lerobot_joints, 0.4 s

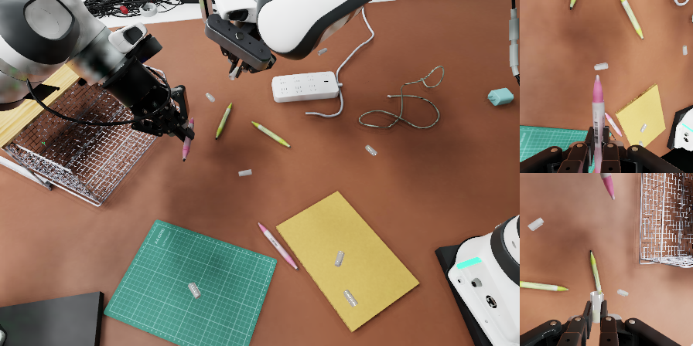R joints 23 8 22 -127 3 158 -105, 447 -68 220, 21 32 -92, 51 77 38, 13. L joints -91 4 42 -133 -54 135 -7, 297 48 202, -26 -51 -82, 5 -85 52, 12. Camera -133 -55 716, 53 -5 -85, -13 -99 -3
{"right_j1.pos": 23.2, "right_j2.pos": 8.5, "right_j3.pos": 21.6, "right_j4.pos": -127.0, "right_j5.pos": 3.0, "right_j6.pos": 158.0, "right_j7.pos": -104.8, "right_grip.pos": 15, "left_j1.pos": -90.6, "left_j2.pos": 4.0, "left_j3.pos": 41.6, "left_j4.pos": -133.2, "left_j5.pos": -54.2, "left_j6.pos": 135.2, "left_j7.pos": -6.9, "left_grip.pos": 14}

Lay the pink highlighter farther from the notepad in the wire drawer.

{"right_j1.pos": 23.7, "right_j2.pos": 13.8, "right_j3.pos": 23.5, "right_j4.pos": -116.7, "right_j5.pos": 2.8, "right_j6.pos": 152.9, "right_j7.pos": -110.2, "right_grip.pos": 0, "left_j1.pos": -87.7, "left_j2.pos": 2.5, "left_j3.pos": 43.3, "left_j4.pos": -131.9, "left_j5.pos": -58.2, "left_j6.pos": 130.6, "left_j7.pos": 12.7, "left_grip.pos": 0}
